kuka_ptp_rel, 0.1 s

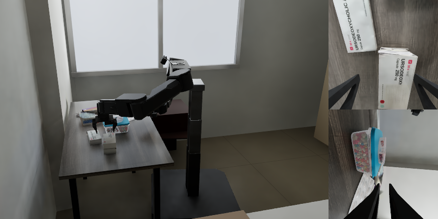R joints -10 36 77 -129 69 10 67, 378 -59 103, 97 24 -8, 7 6 100, 16. L joints 75 -49 -87 84 72 -42 -67, 569 245 101, 4 -16 -99, -98 -20 -1, 93. Torso joints 100. Base. Camera 292 1880 829, -4 -94 -34, -100 5 0

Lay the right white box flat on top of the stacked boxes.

R: GRIP(16.7)
L: PTP_REL {A1 0.24, A2 1.73, A3 0.00, A4 -1.58, A5 0.51, A6 0.98, A7 -0.41}
L: GRIP(93.9)
